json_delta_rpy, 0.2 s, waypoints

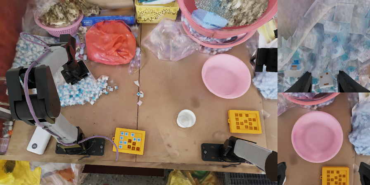R 276 -342 300, 46 0 -89, 1 -100 0, 90. L 292 339 34, -2 0 -100, 58 -81 -1, 29. Camera -30 53 842, 32 2 -95, 5 -100 0

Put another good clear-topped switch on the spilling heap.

{"right": {"position": {"x": 0.0, "y": 0.2, "z": 0.2}}, "left": {"position": {"x": -0.4, "y": -11.3, "z": 43.7}, "rotation": {"roll": 0.5, "pitch": -0.2, "yaw": 0.1}, "grip": 0.31}}
